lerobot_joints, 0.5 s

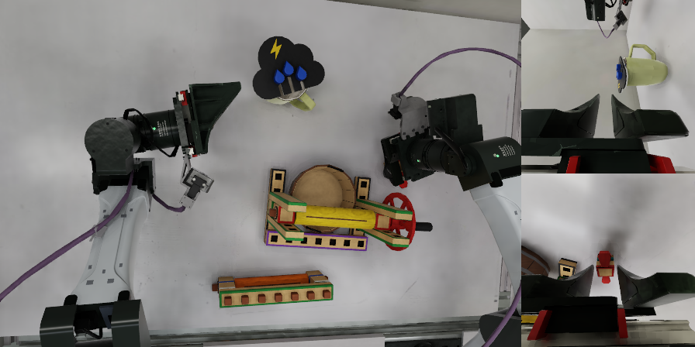R joints 13 138 119 -67 -1 -9, 439 -208 25, 6 3 -100, 37 -93 -1, 48. L joints 1 133 81 60 81 83, 543 168 166, 21 -98 0, 1 0 -100, 22. Camera 449 208 702, -5 -17 -98, 4 -99 16
{"right_j1.pos": 12.9, "right_j2.pos": 137.8, "right_j3.pos": 118.9, "right_j4.pos": -66.8, "right_j5.pos": -1.1, "right_j6.pos": -8.7, "right_grip.pos": 56, "left_j1.pos": 1.5, "left_j2.pos": 132.8, "left_j3.pos": 81.2, "left_j4.pos": 59.8, "left_j5.pos": 80.7, "left_j6.pos": 83.2, "left_grip.pos": 25}

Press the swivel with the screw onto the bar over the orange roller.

{"right_j1.pos": 13.0, "right_j2.pos": 138.2, "right_j3.pos": 118.1, "right_j4.pos": -65.0, "right_j5.pos": -1.2, "right_j6.pos": -9.6, "right_grip.pos": 56, "left_j1.pos": 1.5, "left_j2.pos": 132.8, "left_j3.pos": 81.2, "left_j4.pos": 59.8, "left_j5.pos": 80.7, "left_j6.pos": 83.2, "left_grip.pos": 25}
